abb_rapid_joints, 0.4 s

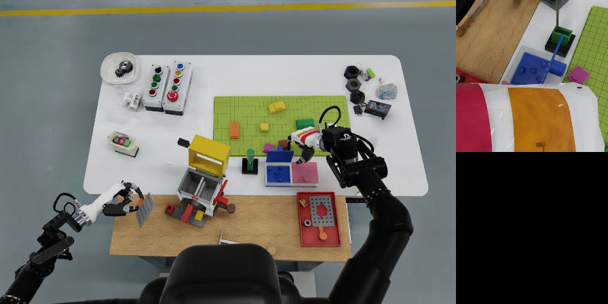R joints 73 -30 -3 49 -79 25 15, 502 -218 106, -35 52 -78, 90 41 -13, 49, tips -72 105 182, -80 179 201, -69 120 145, -87 120 134, -108 124 127. L joints 10 63 -68 -96 58 -16 -21, 316 248 172, -14 -99 -9, 95 -11 -30, 23, tips -1 142 170, 5 190 183, 17 144 132, 32 153 122, 53 161 116. Camera 19 -29 1207, 41 2 -91, 2 -100 -2
T_ROB_R: MoveAbsJ [73.3,-30.4,-3.1,49.1,-78.9,24.7,15.4], vmax, fine, tool0;
T_ROB_R: g_MoveTo 48.9;
T_ROB_R: Set_thumb [-71.7,104.6,181.6];
T_ROB_R: Set_index [-80.1,179.5,200.6];
T_ROB_R: Set_middle [-69.2,119.9,144.6];
T_ROB_R: Set_ring [-87.2,119.6,134.3];
T_ROB_R: Set_little [-108.0,124.3,126.6];
T_ROB_L: MoveAbsJ [9.7,63.3,-68.1,-95.8,58.5,-15.7,-21.0], vmax, fine, tool0;
T_ROB_L: g_MoveTo 23.1;
T_ROB_L: Set_thumb [-0.9,141.8,170.2];
T_ROB_L: Set_index [4.9,190.2,182.9];
T_ROB_L: Set_middle [16.6,143.7,131.8];
T_ROB_L: Set_ring [32.3,152.7,122.4];
T_ROB_L: Set_little [53.1,161.3,116.1];

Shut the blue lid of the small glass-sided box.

T_ROB_R: MoveAbsJ [73.0,-31.7,-3.0,51.9,-78.6,24.2,14.0], vmax, fine, tool0;
T_ROB_R: g_MoveTo 55.2;
T_ROB_R: Set_thumb [-71.6,105.0,181.6];
T_ROB_R: Set_index [-80.1,178.9,200.6];
T_ROB_L: MoveAbsJ [9.7,63.0,-68.3,-95.7,58.1,-15.8,-21.6], vmax, fine, tool0;
T_ROB_L: g_MoveTo 7.2;
T_ROB_L: Set_thumb [-0.8,141.7,170.3];
T_ROB_L: Set_index [5.0,190.0,182.9];
T_ROB_L: Set_ring [32.3,152.7,122.3];
